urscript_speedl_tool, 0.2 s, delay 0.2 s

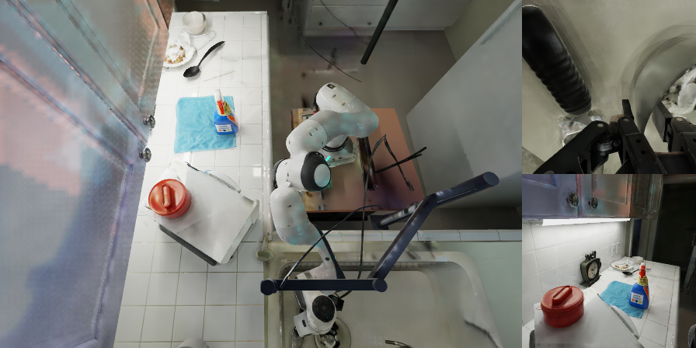R 228 1143 -220, 11 94 -33, 88 -24 -40, 26. Camera 990, 0 93 37, 100 0 0

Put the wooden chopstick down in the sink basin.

speedl(in_tool([-0.002, -0.001, -0.043, 0.00, 0.00, 0.00]), a=5)
rq_move(154)
